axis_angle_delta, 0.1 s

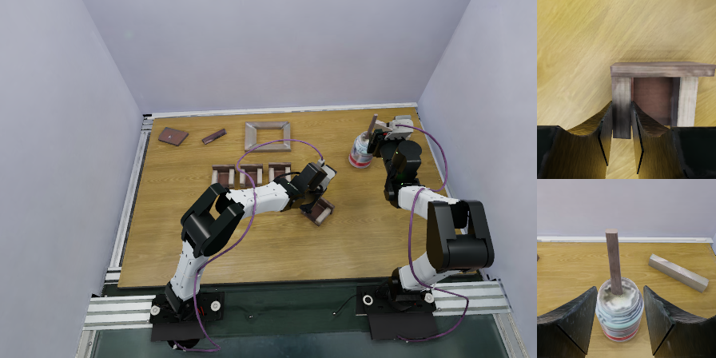R 461 -303 207, 100 3 -2, 3 -100 1, 46. L 314 -84 40, 44 -43 -79, -71 -70 -2, 17. Camera -171 49 970, 53 0 -85, -4 -100 -2

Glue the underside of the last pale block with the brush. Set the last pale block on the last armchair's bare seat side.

right position: 0.0 0.0 0.0; gripper: 4.6
left position: 0.0 -0.2 -0.5; rotation: -0.67 0.74 0.00 0.4; gripper: 0.0
